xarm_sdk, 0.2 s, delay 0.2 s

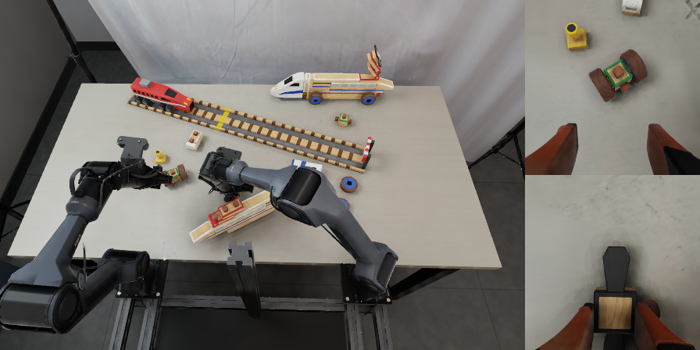R 270 80 25, 25 -6 -97, -25 -97 0, 30. L 230 277 163, 50 -5 -87, -11 -99 0, 50. Camera -192 -49 903, 50 3 -86, 3 -100 -2
right.set_servo_cartesian([269.6, 80.1, 24.5, -179.7, -14.8, -14.7])
right.set_gripper_position(257)
left.set_servo_cartesian([230.2, 277.1, 162.7, -179.7, -30.1, -6.6])
left.set_gripper_position(428)

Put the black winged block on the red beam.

right.set_servo_cartesian([271.1, 91.7, 79.6, -174.8, -16.2, -13.0])
right.set_gripper_position(150)
left.set_gripper_position(440)
